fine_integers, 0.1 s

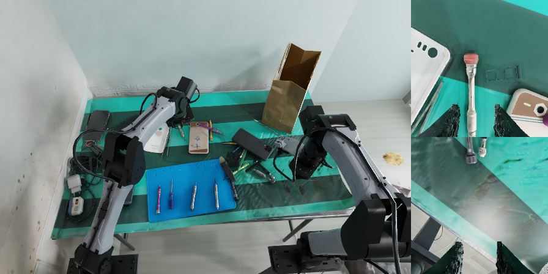R 225 -311 138, -1 0 -100, 69 -72 -1, 29. L 516 74 57, 39 4 -92, 29 -95 8, 30. Camera -109 5 864, 56 -3 -83, -6 -100 0
22532,-31076,13809,-29149,-11659,179,2915,51573,7364,5666,30202,4729,6223,2962

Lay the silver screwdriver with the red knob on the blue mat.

22551,-31037,13829,-29132,-11653,153,2976,51552,7423,5383,30213,4714,6186,2990
